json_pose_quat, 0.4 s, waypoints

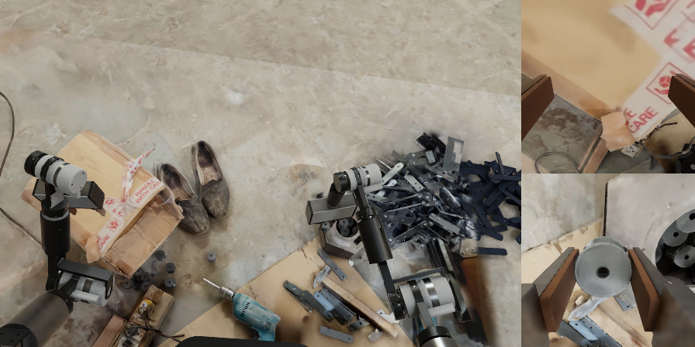R 577 -217 126, -5 -1 -100, 25 -97 -1, 30. L 491 470 335, 2 -2 -100, 2 -100 2, 74. Camera 79 -25 1445, 45 2 -89, 7 -100 1
{"right": {"position": [0.577, -0.217, 0.126], "rotation": [0.000, -0.991, -0.128, 0.023], "gripper": 0.030}, "left": {"position": [0.491, 0.470, 0.335], "rotation": [0.009, 1.000, 0.010, 0.012], "gripper": 0.074}}

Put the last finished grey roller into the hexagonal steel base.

{"right": {"position": [0.594, -0.296, 0.125], "rotation": [-0.006, -0.991, -0.121, 0.049], "gripper": 0.020}}
